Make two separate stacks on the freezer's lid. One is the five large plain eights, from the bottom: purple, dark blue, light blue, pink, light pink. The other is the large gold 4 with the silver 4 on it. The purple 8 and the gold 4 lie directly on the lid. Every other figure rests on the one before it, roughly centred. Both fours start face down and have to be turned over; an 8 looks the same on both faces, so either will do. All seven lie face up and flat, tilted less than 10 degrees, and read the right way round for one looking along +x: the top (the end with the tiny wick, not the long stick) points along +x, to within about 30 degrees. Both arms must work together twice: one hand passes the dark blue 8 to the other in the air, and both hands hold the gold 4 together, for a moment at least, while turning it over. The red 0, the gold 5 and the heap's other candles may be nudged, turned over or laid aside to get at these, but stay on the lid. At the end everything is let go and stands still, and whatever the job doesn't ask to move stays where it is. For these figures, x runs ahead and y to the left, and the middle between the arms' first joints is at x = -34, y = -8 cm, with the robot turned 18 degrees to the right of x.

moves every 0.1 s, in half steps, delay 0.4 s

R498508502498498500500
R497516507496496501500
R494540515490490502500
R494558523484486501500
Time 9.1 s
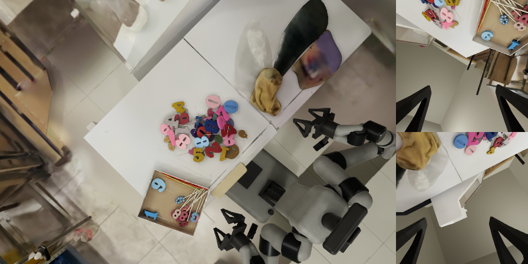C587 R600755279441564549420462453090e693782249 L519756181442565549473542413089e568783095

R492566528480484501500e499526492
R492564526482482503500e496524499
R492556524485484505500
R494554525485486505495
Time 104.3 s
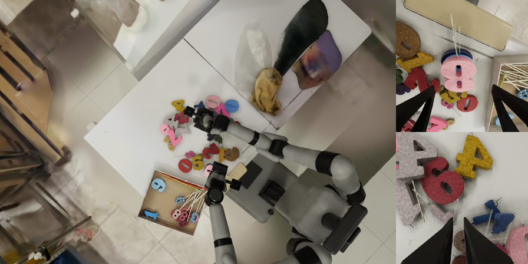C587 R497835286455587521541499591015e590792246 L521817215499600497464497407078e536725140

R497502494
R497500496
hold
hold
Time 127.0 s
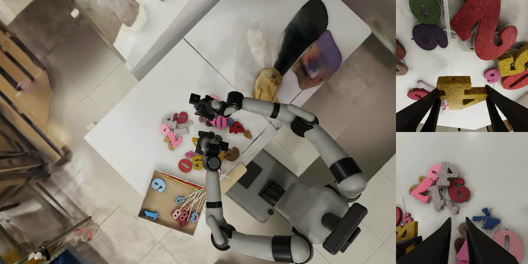C587 R498812289439579492521526594020e605759270 L503827254474597502482497402059e526763163

L457516509502496514490
L443520513503496520490
L439526512501494520490
L443530511501494518490
L467532510502498512490
L487530508
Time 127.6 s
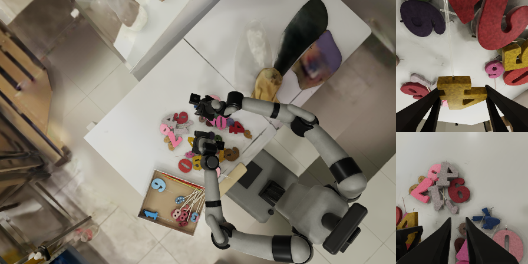C587 R498812289439579492521526594020e604759270 L496829254468595503486498401059e526763164

L499526504
L502522502
L509512503
L514508502
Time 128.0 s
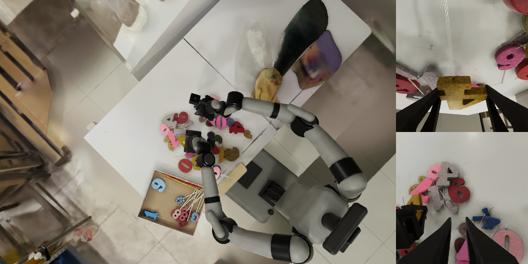C587 R498812289439579492521526594020e604759270 L486834256458591502490498401059e527766168

L526504500
L536504498498500498490
L537506490
L537508488497498496490
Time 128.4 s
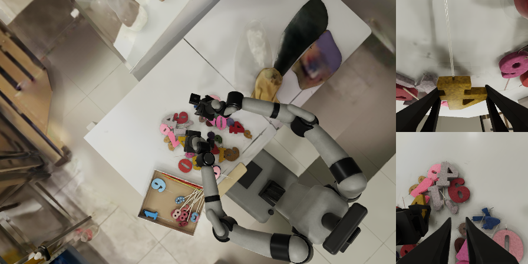C587 R498812289439579492521526594020e604759270 L486838256458591502490498401059e528767168

L538508488
L537508488497500494490
L527516491495500485490
Re502488500 L513522492494500479490
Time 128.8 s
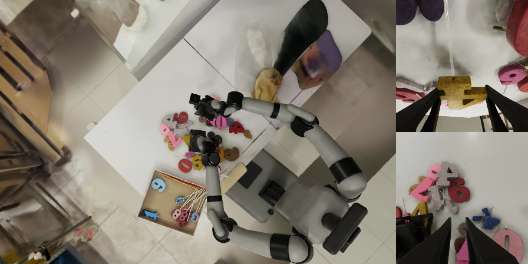C587 R498812289439579492521526594020e604759270 L492838256458591503489498401059e528768167

Re502488500 L503522493495500481490
R498494502 L504516499497500484490
R499494504 L509510505498500490516
L508508501499500496516
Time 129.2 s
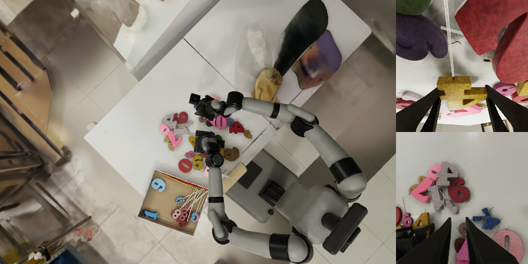C587 R499813289439579493521525594020e604759270 L499840255465594501489497401059e527769166

L508506501500502498514
L506506501e501492504
L508502501e501488504
L510496500
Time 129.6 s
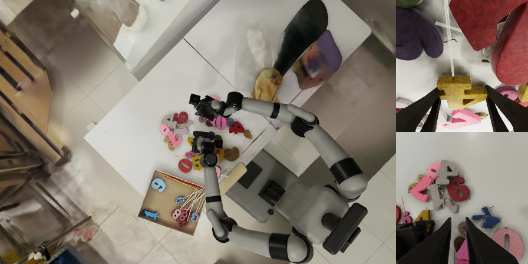C587 R499813289439579492521525594020e604758270 L498842255473596500490497401065e528769167

L514480498
L515464495
L511442490502500500500
L506430487506500501500
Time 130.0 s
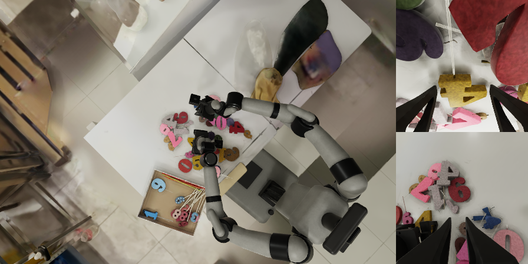C587 R499812289439579492521525594020e604758270 L498842255473596500489497401073e527768167

L499428492514504500500
L495430497520508499500
L485430507528510499500
L482432515534512498500
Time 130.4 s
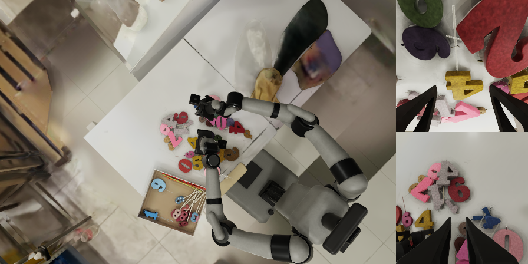C587 R499812289439579492521525594020e604758270 L503834254475597503488500401073e526765164

L481434519536512496506
L483436517536514496506
Re500488498 L485440519536514496500
Re500488498 L487444516534514494500
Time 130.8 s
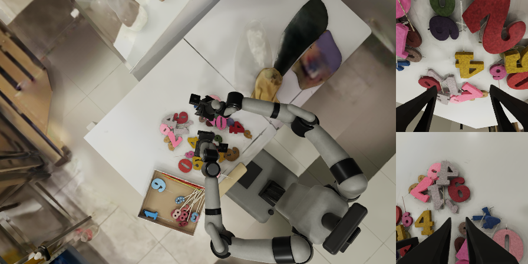C587 R499812289439579492521525594020e604757270 L502821256477595520482516403073e525759156

R501496504 L487442516534514494500e498516478
R501498504 L485440519536512494500e499522482
R502504502 L487446518536512494505
L491448518534514494505
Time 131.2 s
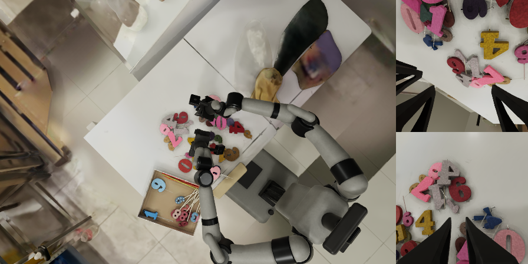C587 R499813288439579492521525595020e604757270 L499807261483587547473542413078e524757150

L485446517534514496500
L479438518536512496500
R496506490502500502500 L485442521536512496500
R495512485504498501500 L490446524536514496500e500534522
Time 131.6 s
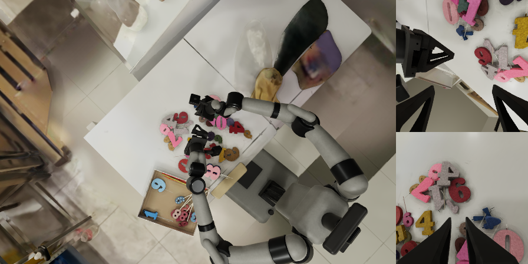C587 R499812289439579492521525594020e604756270 L497794266493572569468564430081e524760147

R490526465508494501500 L492444524536514496505e501536532
R488542451512494498500 L492444524534514494505
R492534463508496499500 L498470514520510497500
R488526462506494499500 L496470513518508497500
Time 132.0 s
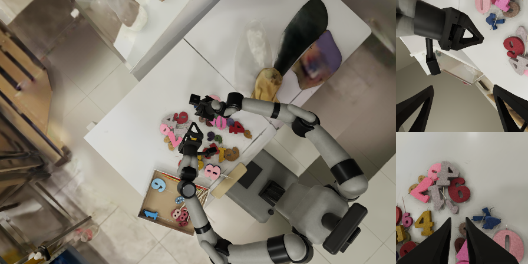C587 R498812288439579493521525595020e604757270 L493781270501551586464580452082e524763148

R486524464508494501500 L496464515520508499500
R485524458508494501500 L492464515520506499500
R490520465504494501500 L500474510514506500500
R492514479504496499500 L497476509512506500500
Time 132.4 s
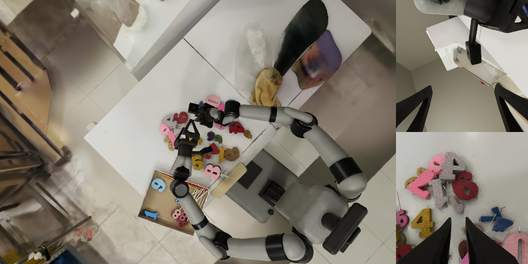C587 R498819282440580496518519596020e604760269 L491772273510533594464589472086e524767153

R493508485e493494493 L495474509512506500500
R493506483504498501500e493492493 L497474509510504500500
R494504489 L501478508508504501500
R493498493 L499480506508504501500e504506522
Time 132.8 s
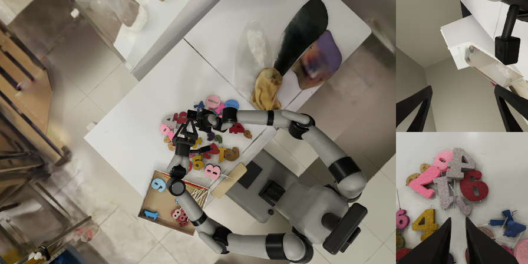C587 R496823277440580497515515598020e603762268 L490766275514521597465592485086e524769158

R495498493 L499486504506502499500e503508516
R495498493 L503488506506504499500
R495498493 L501494506506504499500
R495498493 L499492506
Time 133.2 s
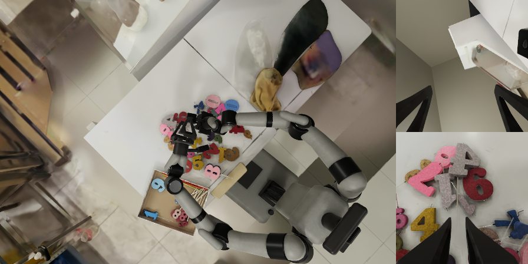C587 R496826275440580498514513598020e602762268 L489762276517515597465593492086e524769161

R495496493e495488495 L500488502
R495496493e495488495 L502492500
R496496499 L502494500
L502496500
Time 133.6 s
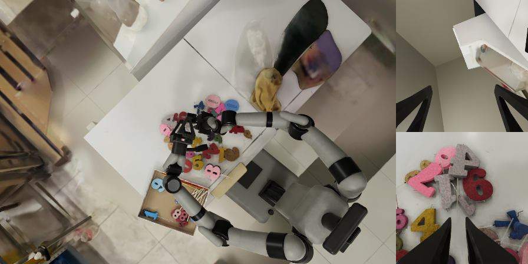C587 R495825275440580498514513598020e602762267 L489761277519511598466594496086e525769164

hold
hold
hold
hold
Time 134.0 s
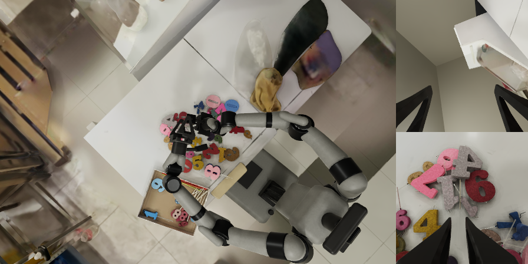C587 R495825274440580498514513598020e602761267 L489760278519510598466594497086e525769165

hold
hold
hold
hold
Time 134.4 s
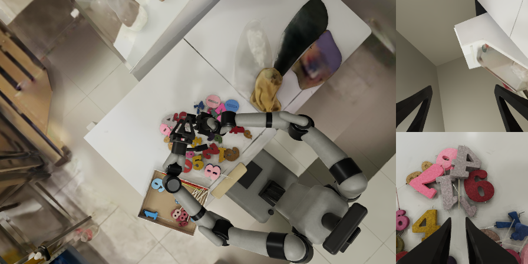C587 R495825274440580499514513598020e601761267 L489760278519510598466594497086e525769165

hold
R496508499
R490514500
R477530498496500499500
R467540497494500499500
R468542493
R471536487
R476526488
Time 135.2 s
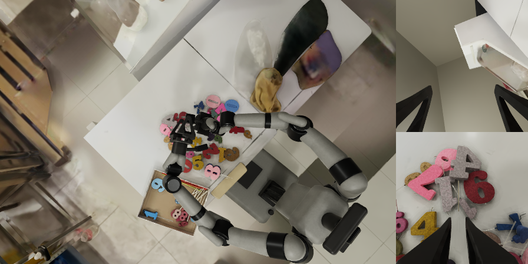C587 R493827275440580499515513598020e599761265 L489760278519510598466594497086e525769165

R482520491
R488516492
R493512495
R497508496
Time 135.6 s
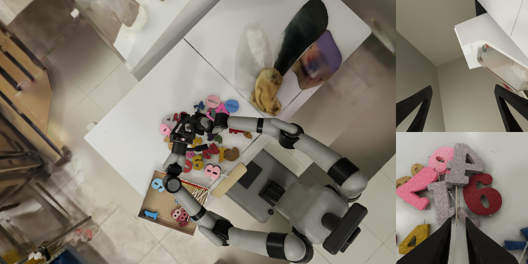C587 R488834275440580497515514598020e592762258 L489760278519510598466594497086e525769165

R498504498
R500502498498500500480
R500502498498500500480
R500502500500500500494
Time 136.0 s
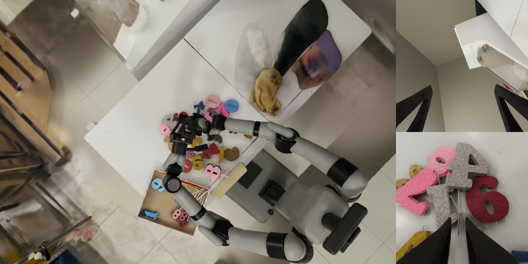C587 R486837274440580497515515598020e588762254 L489760278519510598466594497086e525769165

hold
hold
hold
hold
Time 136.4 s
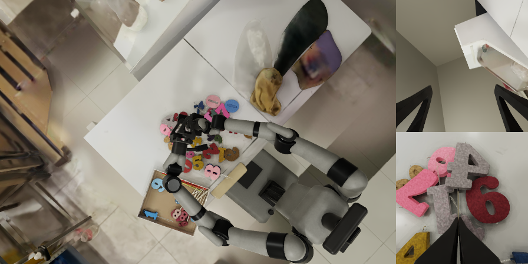C587 R485837274440580497515515598001e588762254 L489760278519510598466594497086e525769165

hold
R502494498
R502486498
R500462502
R506446511
R503428516
R502426512
R504446510
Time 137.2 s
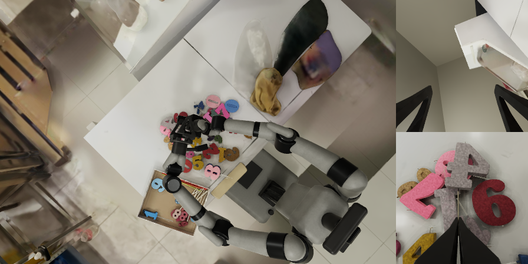C587 R484835272439579495514517598001e588762255 L489760278519510598466594497086e525769165

R506464511
R506484509
R506494509
R506496509
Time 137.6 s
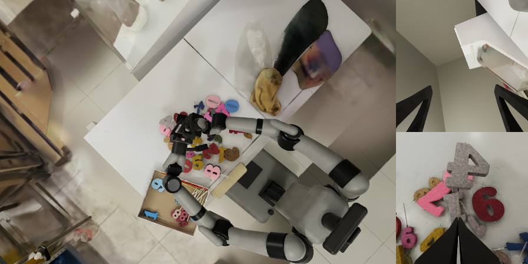C587 R484823272439579495514517598001e590758257 L489760278519510598466594497086e525769165

R506496509
R503496508
R503496508
R503496506
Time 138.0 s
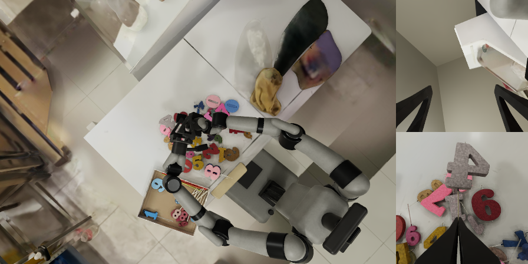C587 R485820273439579495514516598001e591756258 L489760278519510598466594497086e525769165

R503498504
hold
hold
hold
hold
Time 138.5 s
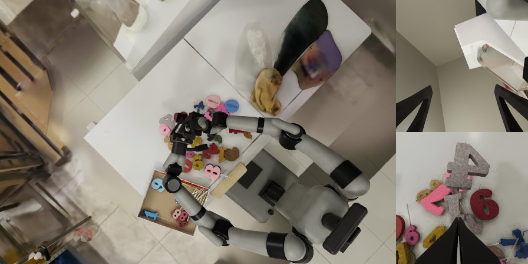C587 R485820273440580496515516598001e591756258 L489760278519510598466594497086e525769165

R504498501496500501499
R509498503494500503499
R518494509485500507499
R527492514479502508499
R540492524469502509499
R547488525463502512499
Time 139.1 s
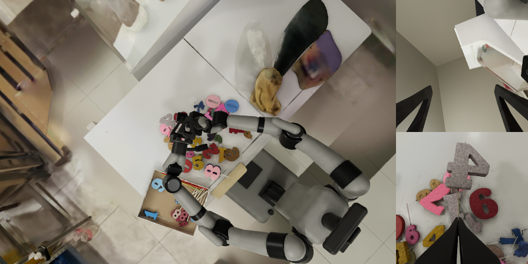C587 R485819274439579495515517597001e592756259 L489760278519510598466594497086e525769165

R550484530464504514499
R551484528464504514499
R549484526462504514499
R547484529462504514499
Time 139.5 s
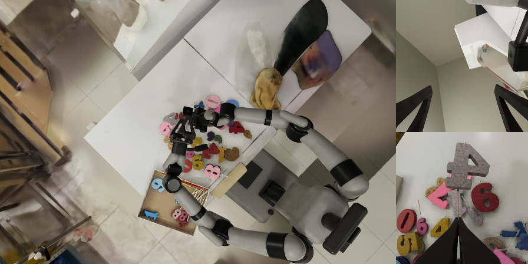C587 R491816276435574482513534593001e600757266 L489760278519510598466594497086e525769165

R547484527464502514499 L503506504
R548482522462502514499e552528522 L507512505500502498500
R550482520462502514499e550530518 L520528513499502492500
R550488520462502514499 L532546523496504488500
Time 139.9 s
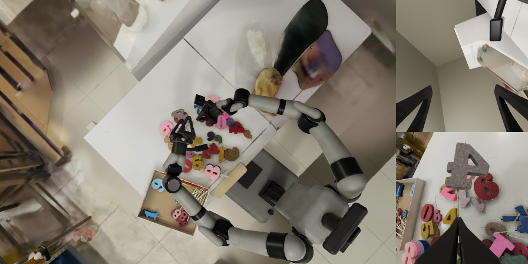C587 R501812281428561466511558581001e613760274 L489760278519510598466594497086e525769165

R548494518465502510499 L539566528493504485500
R539488518469502511499 L539568530491504483500
R531488515475502510499 L535558527493504485500
R531488517475502508499 L535554527493504485500
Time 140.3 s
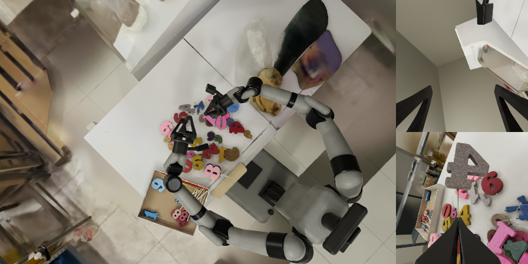C587 R510806286422541454504578562001e622763278 L491761279520510598466594498086e525770165

R535488516473502509499 L537560528493504483500
R534492519475502508499 L537566526491502483500e517540517
R534492521473502509499 L537568526491502485500e519542519
R534488519471502511499e518522501 L541564528493504483500
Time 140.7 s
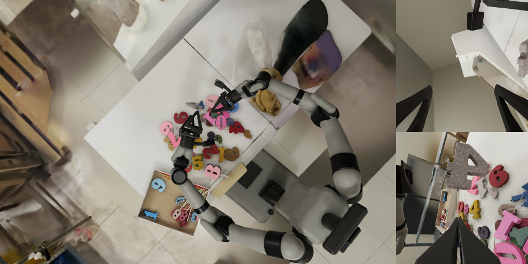C587 R517804288419526447499589546001e628765280 L499772284524511596475597495086e527776167

R534492519475504510499e520524501 L537554526493504485500
R535496516475504508499 L530552523494502489500
R532492511475500508499 L526548520494502489500
R526488512477502510499 L521544515494502491500
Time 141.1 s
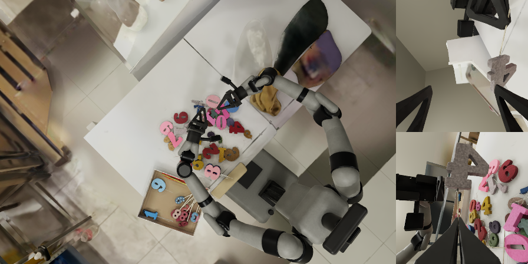C587 R524800291418511444493596529001e631767280 L506783289528513595485598492086e530782170

R520494513485502507499 L516530512495502493500
R518496511487502504499 L513520508
R516496510487502504499 L511518506
R516496510487502504499 L509518505
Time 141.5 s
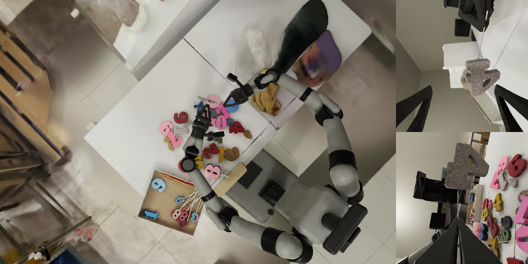C587 R530798294417496445487598512001e634771280 L511791293531513594491599489086e532785173

R516496512489502506499 L509520505497500496500
R514496510491502506499 L509518505
R514498510490502504499 L507516503
R516500510488502502499 L503512504
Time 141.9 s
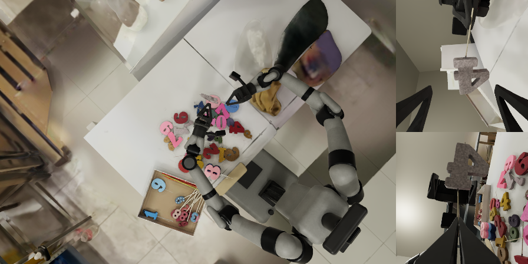C587 R533797296417489446485599504001e636771280 L513793294532513594493599488086e533786175

R510498509492502503499 L502512502
R505500505 L502510502
R503500504 L502508502
L502506502
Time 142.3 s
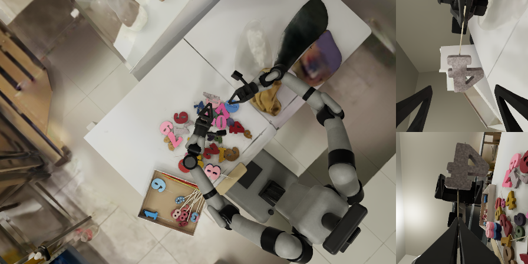C587 R536796297417484447482598498001e636772280 L514794295532514594494599488086e533786175

L500506500
L500504500
R502504502
R500504502
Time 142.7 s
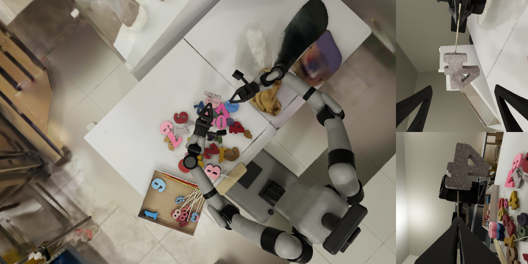C587 R536795298417481448481598496001e637772280 L514795295532514594494599487086e533787175

hold
hold
hold
hold
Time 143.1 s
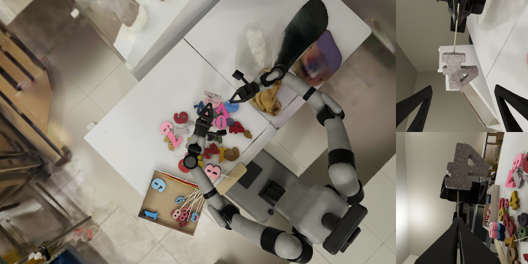C587 R537795298417481448481598495001e637773280 L514796295532514594494599487086e534787175

L503500508
L507502515500502498500
L515500532502504500500
L517494540
L515484532506504501500
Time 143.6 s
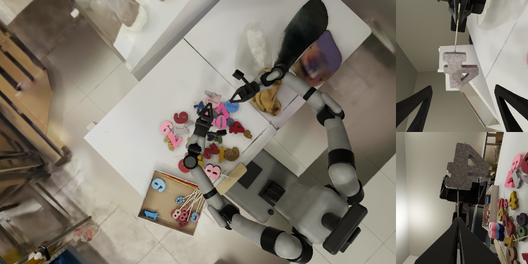C587 R537795298417481448481598495001e637773280 L514796295532514594495599487086e534786176

L510484523
L506494521
L507496519
L509490519
